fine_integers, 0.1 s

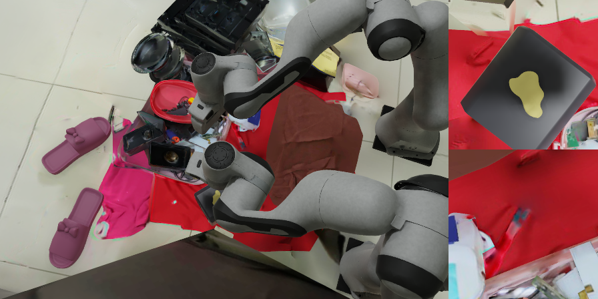R 581 -46 147, -19 7 -98, 34 94 0, 5. L 502 179 212, 0 0 -100, 100 -1 0, 49. Camera 401 431 1376, 10 -29 -95, -94 -33 0
58076,-4633,14667,-5008,-28941,-466,513,50182,17874,21158,-22358,-22066,-22,4885

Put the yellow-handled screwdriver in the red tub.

58070,-4612,14673,-5003,-28943,-465,0,50183,17874,21157,-22353,-22069,-26,4872
